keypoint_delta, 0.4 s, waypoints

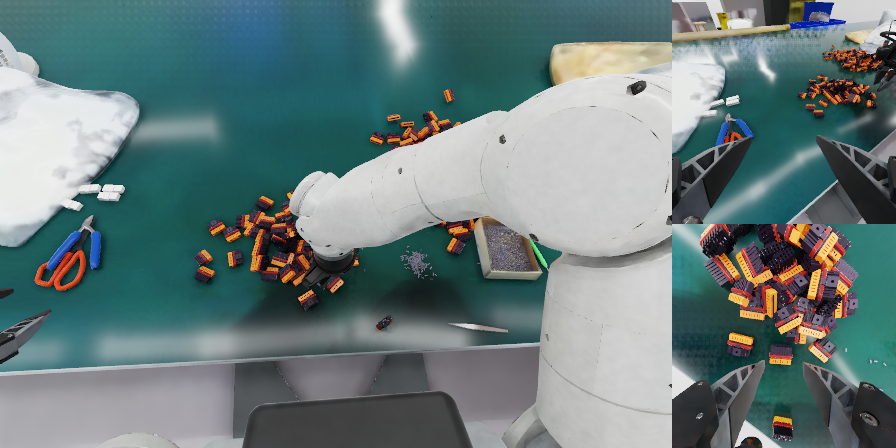R 0 653 239, 0 100 0, 66 0 75, 46. L -499 530 140, 37 60 71, 89 -1 -46, 80. Camera 713, 0 88 48, 100 0 0

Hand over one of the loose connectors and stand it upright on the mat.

R499545494501500506500500494
